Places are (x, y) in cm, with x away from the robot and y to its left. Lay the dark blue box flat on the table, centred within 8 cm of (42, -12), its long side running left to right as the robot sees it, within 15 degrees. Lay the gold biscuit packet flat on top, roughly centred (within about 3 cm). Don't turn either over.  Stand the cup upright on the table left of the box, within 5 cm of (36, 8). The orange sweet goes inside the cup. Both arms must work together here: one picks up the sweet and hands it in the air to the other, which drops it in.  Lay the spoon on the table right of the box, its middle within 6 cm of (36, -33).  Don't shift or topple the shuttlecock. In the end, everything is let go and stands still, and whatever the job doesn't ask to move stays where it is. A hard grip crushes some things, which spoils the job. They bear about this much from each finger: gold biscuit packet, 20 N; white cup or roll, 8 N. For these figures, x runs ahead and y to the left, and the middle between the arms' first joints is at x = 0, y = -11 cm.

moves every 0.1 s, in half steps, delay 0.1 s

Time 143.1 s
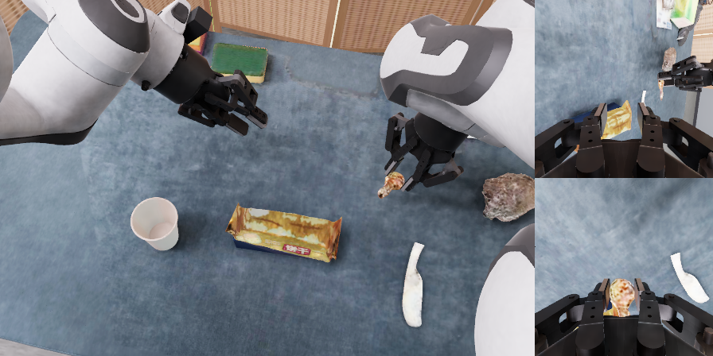C563 R548677342472595485559505420027e547549255 L491657353569571487570430487035e430545265

R415478514488548521490
R414480516490548522490
R414482516490548522490
R412484517490546524490
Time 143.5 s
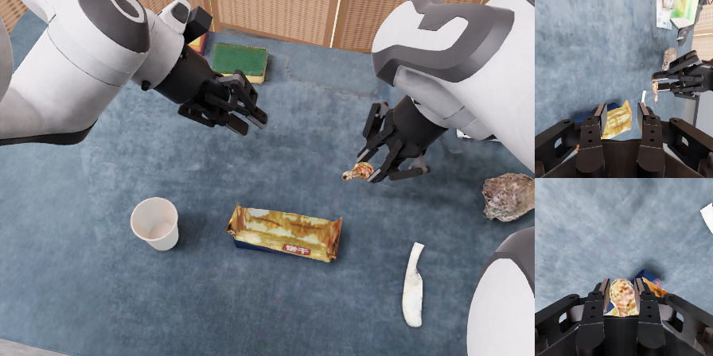C563 R537675345459590489539506408027e546549255 L491657353569571487570430487035e430545265

R411486513490546524490
R410490511491546526490
R414492508490544524490
R424494508492542522490
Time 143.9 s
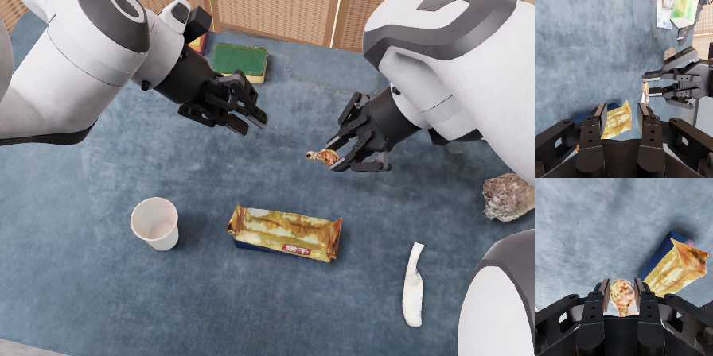C563 R521672349441581497512505401027e545550256 L491657353569571487570430487035e430545265

R444498505495534515490
R456502504498530511490
R464502503499526506490
R469502500499522504490
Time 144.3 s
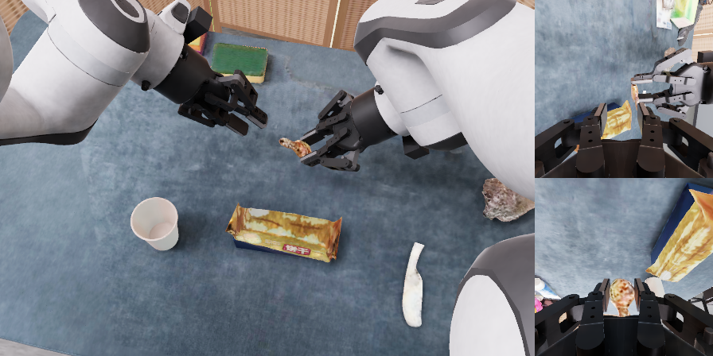C563 R512670351433574504496502400027e544550256 L491657353569571487570430487035e430545265

R473502499498520502490
R479502498498516500490
R487502496500512498490
R489502496502512498490
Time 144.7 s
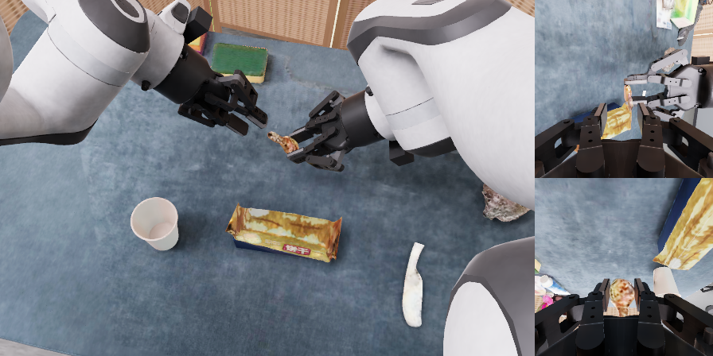C563 R508670351430571507490500401027e543550256 L491657353569571487570430487035e430545265

R489502496502512498490
R487504494500512500490
R486502492500512498490
R490504492499510496490
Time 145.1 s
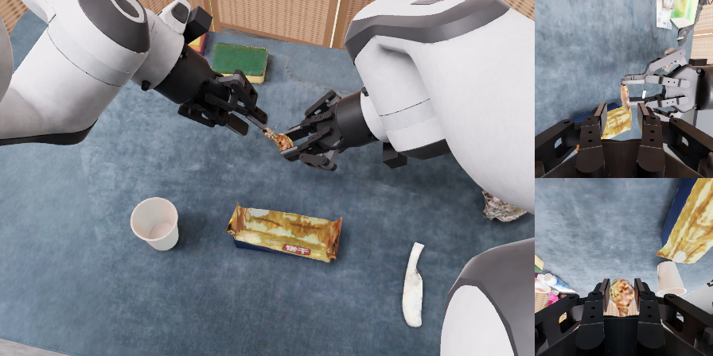C563 R506670352428569510485499401027e543550256 L491657353569571487570430487035e430545265

R497504493501508496490
R500504492501506494490
R502504491503504493490
R504504491503504493490
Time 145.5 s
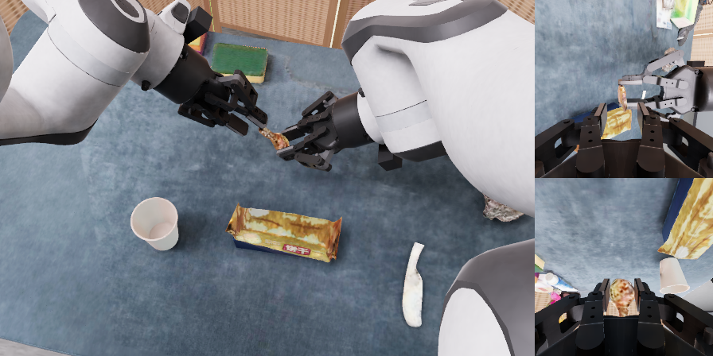C563 R505670352428569511483498401027e543550256 L491657353569571487570430487035e430545265

R504504491503504493490
R504504491503502493490
R504504489503502493490
R504504489503502493490
R504504489503502493490
R504504489503502493490
R504504489503502493490
R502502489503502493490
R500496492
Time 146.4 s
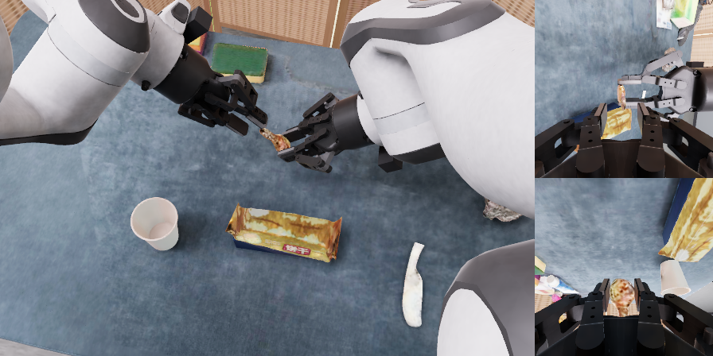C563 R505671352430570512482499402027e543549256 L491657353569571487570430487035e430545265

R499492494
R501492496
R502492498
R502494498
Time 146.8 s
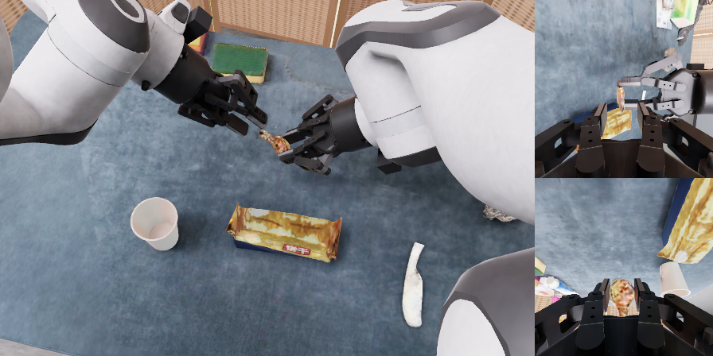C563 R505671352430571512482499402027e542549255 L491657353569571487570430487035e430545265

R502494498
R502494498
R502494498
R502494498
R500496498
hold
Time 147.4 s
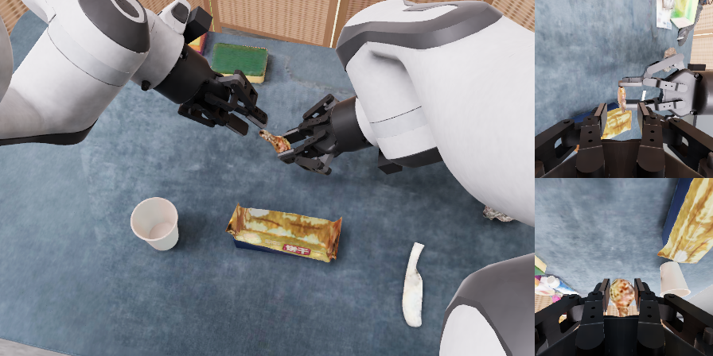C563 R505670351430571513482500402027e542549254 L491657353569571487570430487035e430545265

hold
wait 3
L508508499
L514516497
L522522496
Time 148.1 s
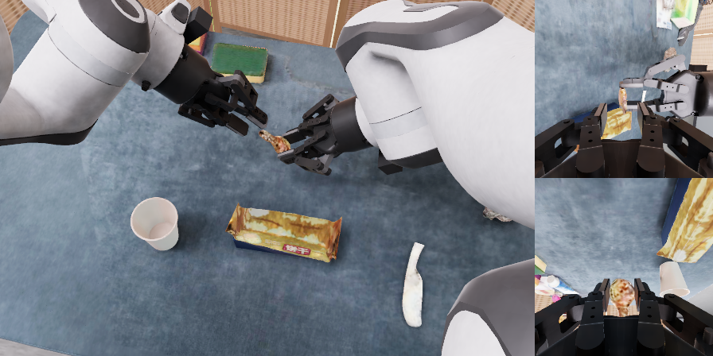C563 R505670351431571513482500402027e542549254 L491658353569571487570430487035e430545266

L529526494
L532528496
L534526498
L527518501
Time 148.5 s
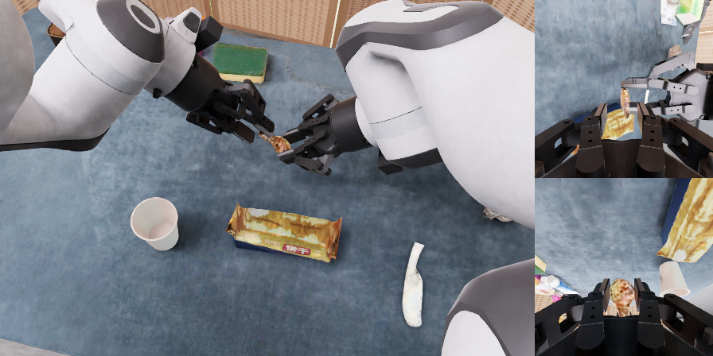C563 R505670351431571513482500402027e542549254 L494661352567573486571431487035e432545267

L525514503503498493500
L523512504503500493500
L521512504503500493500
L518508507503500493500
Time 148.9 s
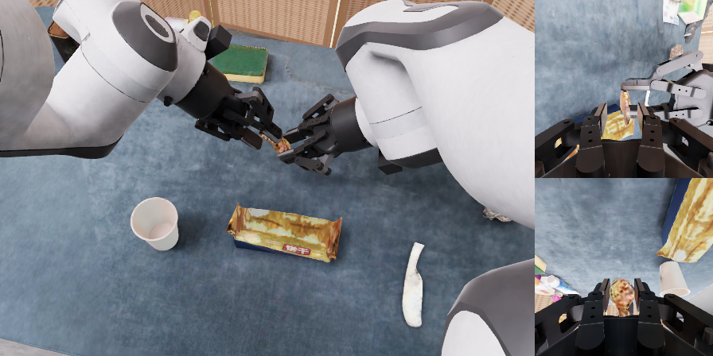C563 R505670351431571513482500402027e542549254 L497664351567572486571431488035e433546269

L520508506503500493500
L522508508505500495500
L524510508505500495500
L524510508505500495500
